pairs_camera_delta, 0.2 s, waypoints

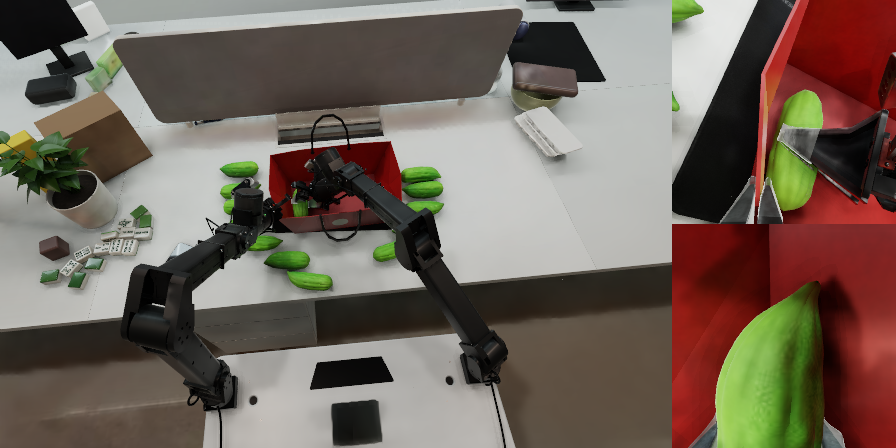R -104 -63 1062, -67 29 68, 74 26 62, 45. L -168 -44 967, 18 -31 93, 79 -51 -33, 3. Camera 918, -2 -50 -86

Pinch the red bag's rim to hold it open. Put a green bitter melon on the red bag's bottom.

R: position x=-9 y=-3 z=-4 rotation rx=+1.3 ry=-2.1 rz=-0.3 grip=-45 | L: position x=+0 y=+0 z=+0 rotation rx=-0.2 ry=+0.2 rz=+0.0 grip=-3
